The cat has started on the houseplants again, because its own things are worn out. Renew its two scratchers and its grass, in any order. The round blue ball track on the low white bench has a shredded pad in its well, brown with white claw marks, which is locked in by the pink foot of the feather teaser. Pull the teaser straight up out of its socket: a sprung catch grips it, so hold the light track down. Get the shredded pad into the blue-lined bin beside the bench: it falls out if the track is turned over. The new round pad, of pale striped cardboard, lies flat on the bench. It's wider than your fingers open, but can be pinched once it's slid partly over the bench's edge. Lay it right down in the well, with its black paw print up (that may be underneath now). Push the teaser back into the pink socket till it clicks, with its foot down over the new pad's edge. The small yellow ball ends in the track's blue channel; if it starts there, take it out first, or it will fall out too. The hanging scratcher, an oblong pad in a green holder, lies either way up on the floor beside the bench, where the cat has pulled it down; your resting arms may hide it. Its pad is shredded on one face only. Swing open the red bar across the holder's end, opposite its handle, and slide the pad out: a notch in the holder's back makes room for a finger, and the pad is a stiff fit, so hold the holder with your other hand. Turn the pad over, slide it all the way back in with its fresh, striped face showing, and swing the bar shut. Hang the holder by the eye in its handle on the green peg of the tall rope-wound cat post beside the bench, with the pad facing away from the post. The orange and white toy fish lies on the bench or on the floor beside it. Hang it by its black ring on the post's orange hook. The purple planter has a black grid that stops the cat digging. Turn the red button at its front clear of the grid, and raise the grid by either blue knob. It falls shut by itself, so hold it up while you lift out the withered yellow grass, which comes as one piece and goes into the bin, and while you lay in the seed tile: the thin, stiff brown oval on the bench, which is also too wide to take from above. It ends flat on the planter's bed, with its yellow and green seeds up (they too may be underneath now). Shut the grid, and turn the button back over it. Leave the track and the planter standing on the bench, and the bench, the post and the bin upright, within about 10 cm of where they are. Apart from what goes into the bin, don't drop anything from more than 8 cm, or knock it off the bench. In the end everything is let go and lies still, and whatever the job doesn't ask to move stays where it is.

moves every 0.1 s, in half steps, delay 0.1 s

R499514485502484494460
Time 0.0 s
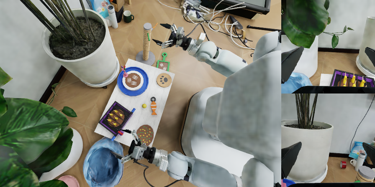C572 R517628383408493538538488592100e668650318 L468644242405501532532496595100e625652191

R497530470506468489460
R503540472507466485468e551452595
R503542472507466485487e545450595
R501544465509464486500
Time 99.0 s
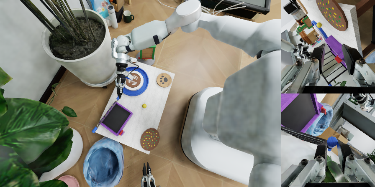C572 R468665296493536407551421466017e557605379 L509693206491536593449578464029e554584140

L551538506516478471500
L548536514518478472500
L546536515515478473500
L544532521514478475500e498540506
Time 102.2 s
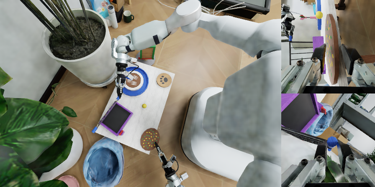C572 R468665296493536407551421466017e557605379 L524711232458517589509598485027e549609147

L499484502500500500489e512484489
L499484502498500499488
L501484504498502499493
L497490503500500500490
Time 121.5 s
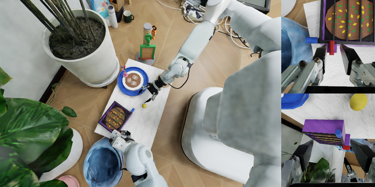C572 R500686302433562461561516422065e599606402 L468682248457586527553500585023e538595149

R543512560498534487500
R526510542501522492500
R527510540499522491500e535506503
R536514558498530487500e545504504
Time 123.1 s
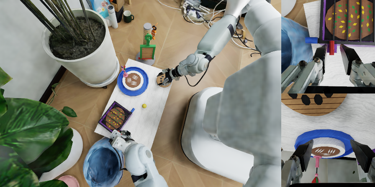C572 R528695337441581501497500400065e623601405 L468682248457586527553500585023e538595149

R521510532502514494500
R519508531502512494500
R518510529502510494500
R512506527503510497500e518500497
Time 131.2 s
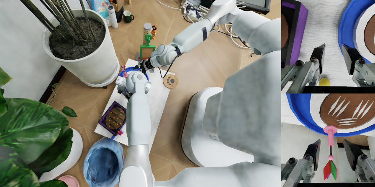C572 R484690351434575504494500400040e606613400 L479692309476597509531499595029e500604213

R480494502 L501512511e494486523
R481494500 L501510509499498497500e494482519
R481494500 L498508508499498497500
R483494501 L501508511499496497500
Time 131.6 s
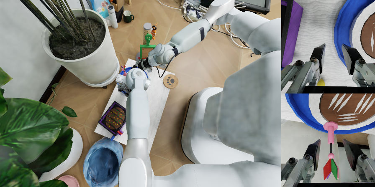C572 R481689352434575504494500400040e604614400 L479694311478597507529500596029e499603217

R484494499e485488501 L503508511499496497500
R488496498e488486505 L501508504
R494496500 L498506499
Le499492504
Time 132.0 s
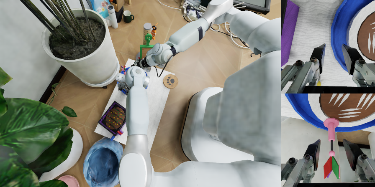C572 R479689352434575504494500400040e602612400 L480695314479598506528500596029e499603220

R499498497 Le497490503
R499498497
R499498497
hold
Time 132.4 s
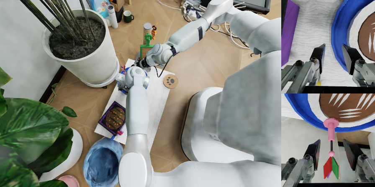C572 R479689352434575504494500400040e601613400 L480695313479598506527500596029e499602221

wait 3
R481522500499502502500 L493528502
R461546502500504500500 L489558503
R476542503 L495548496
R481536506 L495540496
R473538506 L491542503
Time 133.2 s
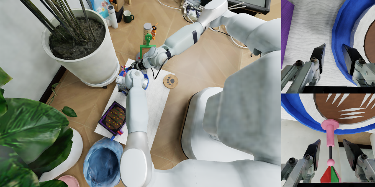C572 R473694352434575505493500400040e597616397 L478703314479598506527499596029e500605222

R477536505 L495542496
R485526506 L497528497
R494514506500502500460 L496512499498500499471
R499508502500502500460 L499506497498502499471
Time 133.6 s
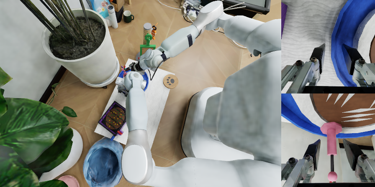C572 R469699352434575505492500400034e593618395 L476709314479598506527500596024e501608224

R502506501500502500472 L501502498500500500481
R502504501500500500485 L503502499500500500495
R502504501501500498485 L503502499501500498495
R502504501501500498485 L501502498501500498495
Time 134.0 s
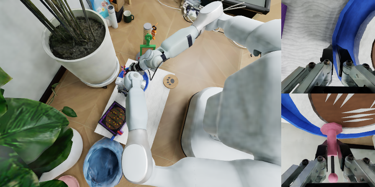C572 R468700353433574505492500400015e593618395 L476709314479598506527500596005e501608224

R502504501
R502504501
R502494501
R502482501
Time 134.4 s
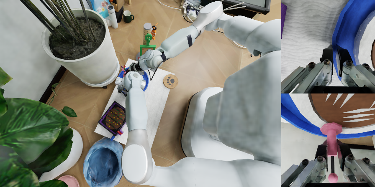C572 R468700353434575505492500400015e593618395 L476709314480598506527500596005e501608224

R502472501
R498468499
R498458499
R498450499
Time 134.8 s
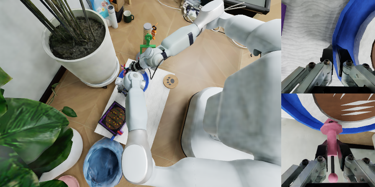C572 R469695353434575505492500400015e594617396 L476709314480598506527499596005e501608224

R504436499
R512430502
R512436502e511462518
R513446500e507464517
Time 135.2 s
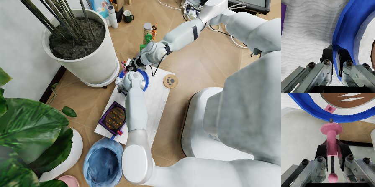C572 R471684352435575505492499400015e595613398 L476709314480598506527499596005e501608224

R515456501
R513466500
R511472499
R508474502
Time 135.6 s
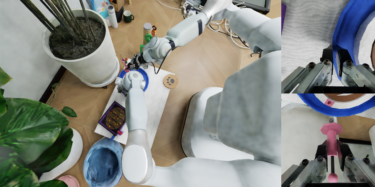C572 R474677352434575505492499400015e597608401 L476709314480598506527499596005e501608224

R506480502e502478507
R503482503e499476508
R503482503
R506484502
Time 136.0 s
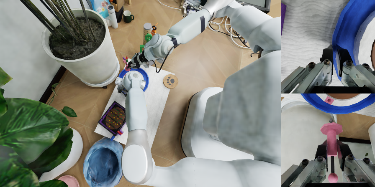C572 R475673352434575505492499400015e598604402 L476709314480598506527499596005e501608224

R506484502
R503490503
R499492502
R499496502e497490501
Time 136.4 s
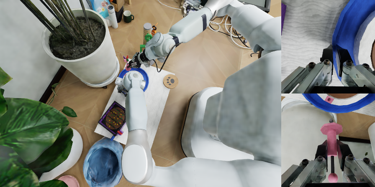C572 R476671352434575505492500400015e598603402 L476709314480598506527499596005e501608224

R499496502
R499498504
hold
hold
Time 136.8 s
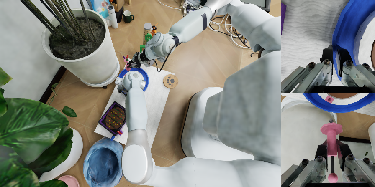C572 R476670352434575505492500400015e599602403 L476709314480598506527499596005e501607224

R501482530501500503490 L501474496
R504464558503498505490 L499446496499500502495
R504468554 L492428487505500510495
R501480530 L490426478510500516495
R499488515 L495434465510500516495
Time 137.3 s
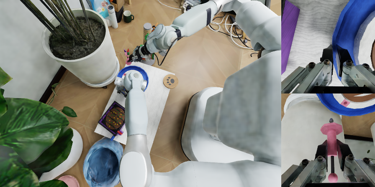C572 R477666360433574505493500400015e604598405 L475701310476597507526499597005e500604218

R499486516e504478506 L497436463510500516495
R500488519501502498490e503476505 L495440458509500518495
R500490519 L495442456511502518495
R499494515 L499458472506502513495
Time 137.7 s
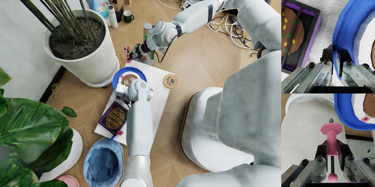C572 R477664362433574505492500400015e605595405 L473690301464593512524496597005e501599204

R502494513 L499462470506504513495
R502492513 L493454458508504515495
R501490517498502499490 L490450446507502517495
R500492513e503478503 L497462470505504512495
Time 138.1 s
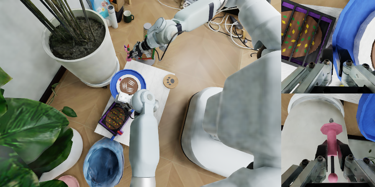C572 R478663365434575505492500400015e606594406 L471682291455588517525494597005e504596191

R499494508e499476504 L498464468505506510495
R501498504 L491458457506508515495
L489454444505506516495
L497468465503506511495
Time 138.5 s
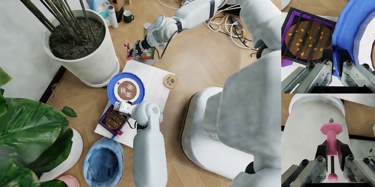C572 R478662366434575505492500400015e606591406 L469675282448583521528494596005e510592178

L493468464501506511495
L490462455502508513495
Re496484501 L485458443501508515495
Re496482501 L493472464501508509495
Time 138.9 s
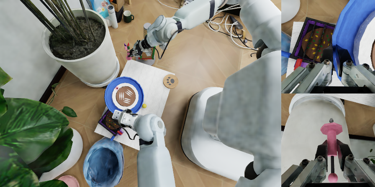C572 R478662366434575506491500400015e606591406 L467670273443578523532495595005e516589167

L491472463501508511495
L484466451498510514495
L482466439498510514495
L487474462499508510495
